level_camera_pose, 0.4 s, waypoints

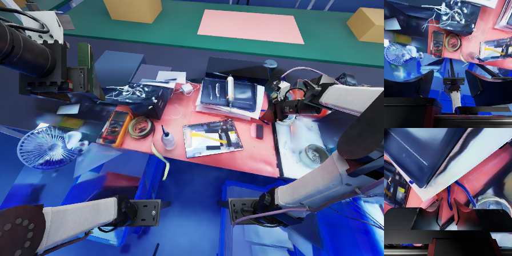R 338 506 336, -45 74 50, 84 17 52, 26. L -275 242 225, 0 89 46, 100 -1 2, 87. Camera 542, -1 88 48, 100 1 0
R584626334455574550584517552026 L431561306500589546600499502087

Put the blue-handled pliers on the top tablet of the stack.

R585630334456574550584515552026 L431560306
